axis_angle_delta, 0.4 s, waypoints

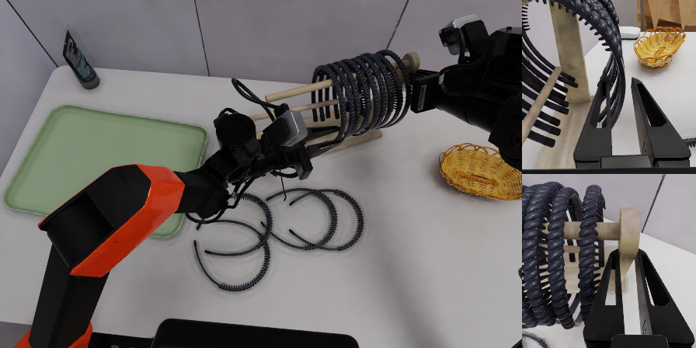R 501 -218 215, 78 36 -51, 42 -91 0, 11. L 400 -97 162, 40 -91 0, -91 -40 -14, 16. Camera 67 -3 657, 44 5 -89, 11 -99 0

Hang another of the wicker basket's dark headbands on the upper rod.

right position: 0.0 0.0 0.0; rotation: 0.93 0.07 0.36 0.3; gripper: 0.0
left position: -2.3 2.3 -1.0; rotation: 0.74 0.65 0.14 14.5; gripper: 1.7
